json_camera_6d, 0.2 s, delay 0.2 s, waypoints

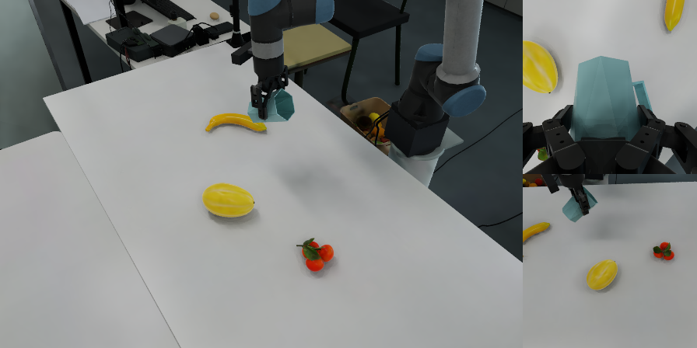R 27 -172 1216, 7 77 63, 54 -56 63, 74. Camera 955, 0 -72 -70
{"arm": {"position": [0.027, -0.172, 1.216], "rotation": [-0.839, -0.297, 0.457, 0.540, -0.561, 0.627], "gripper": 0.074}}

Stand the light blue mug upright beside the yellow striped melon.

{"arm": {"position": [0.040, -0.103, 1.242], "rotation": [-0.760, 0.004, 0.650, 0.521, -0.594, 0.613], "gripper": 0.034}}
